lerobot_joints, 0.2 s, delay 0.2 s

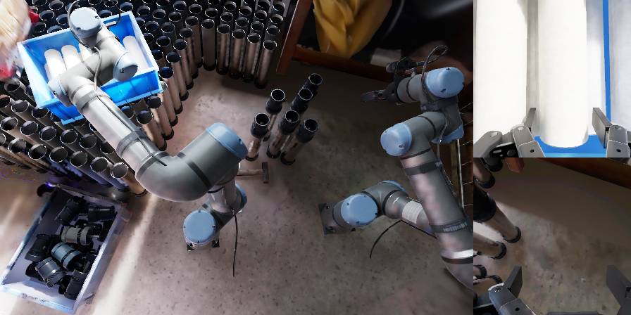R joints -73 -55 -113 -78 82 14, 373 -366 129, 44 -1 -90, 2 -100 2, 87. L joints -51 -98 -82 -76 85 17, 574 566 82, 24 9 -97, 34 -94 0, 61. Camera -109 251 931, 34 -10 -93, -11 -99 7
{"right_j1.pos": -72.6, "right_j2.pos": -54.9, "right_j3.pos": -112.6, "right_j4.pos": -77.7, "right_j5.pos": 82.1, "right_j6.pos": 13.8, "right_grip.pos": 100, "left_j1.pos": -51.5, "left_j2.pos": -97.8, "left_j3.pos": -81.7, "left_j4.pos": -76.1, "left_j5.pos": 85.4, "left_j6.pos": 17.1, "left_grip.pos": 70}

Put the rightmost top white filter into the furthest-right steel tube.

{"right_j1.pos": -72.6, "right_j2.pos": -54.9, "right_j3.pos": -112.6, "right_j4.pos": -77.7, "right_j5.pos": 82.1, "right_j6.pos": 13.8, "right_grip.pos": 100, "left_j1.pos": -51.4, "left_j2.pos": -97.8, "left_j3.pos": -82.4, "left_j4.pos": -75.4, "left_j5.pos": 85.3, "left_j6.pos": 17.1, "left_grip.pos": 70}
